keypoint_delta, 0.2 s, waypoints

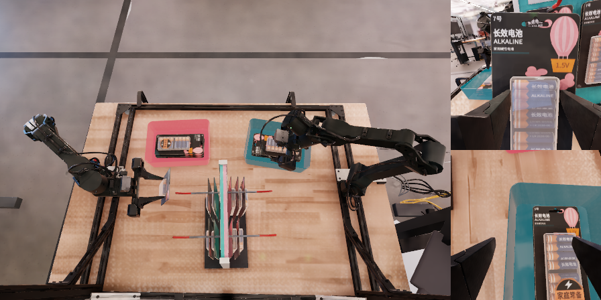R 170 906 426, -54 83 14, 16 -6 99, 79. L -212 812 253, 99 12 3, 1 14 -99, 50. Camera 1026, -1 91 42, 100 1 0

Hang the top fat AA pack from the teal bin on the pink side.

R496501513516509493518510502 L499502490501482537503494454
